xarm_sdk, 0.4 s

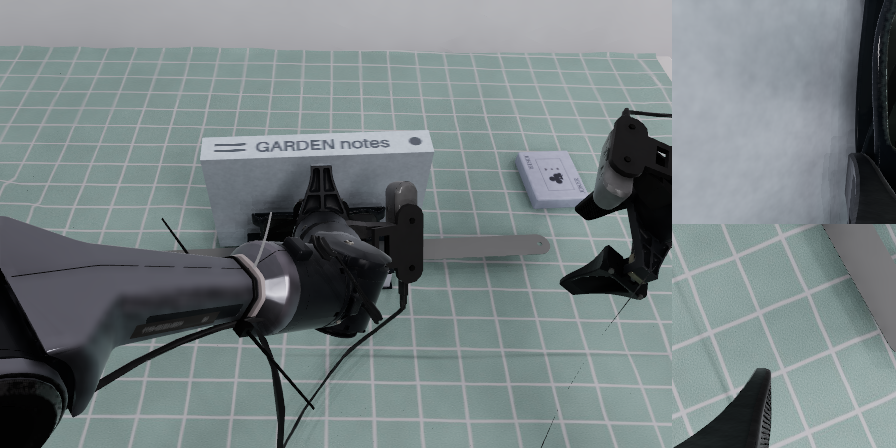R 362 -234 96, 20 46 -87, 92 -39 0, 99. L 401 43 74, 77 8 -63, -63 -5 -77, 18. Camera 12 34 552, 63 -2 -78, 0 -100 2
right.set_servo_cartesian([361.8, -234.2, 96.3, 180.0, -30.0, 66.8])
right.set_gripper_position(845)
left.set_servo_cartesian([400.5, 42.7, 74.3, -129.3, 0.9, -84.8])
left.set_gripper_position(157)

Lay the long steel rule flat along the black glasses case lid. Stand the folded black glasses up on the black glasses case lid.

right.set_servo_cartesian([361.8, -234.5, 96.2, 179.9, -30.0, 66.7])
right.set_gripper_position(849)
left.set_servo_cartesian([403.8, 42.6, 73.1, -129.1, 0.8, -84.5])
left.set_gripper_position(114)
